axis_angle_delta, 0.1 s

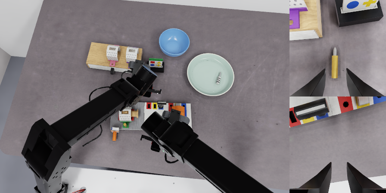R 188 -64 85, -1 0 -100, -19 -98 0, 22. L 424 47 41, 49 -7 -87, -12 -99 1, 28. Camera 144 5 763, 31 3 -95, 9 -100 0

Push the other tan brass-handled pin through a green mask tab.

right position: 0.0 0.0 0.0; rotation: -0.66 0.50 -0.56 0.1; gripper: 2.2
left position: 0.1 0.0 -0.4; rotation: 0.97 0.00 -0.26 0.2; gripper: 2.8
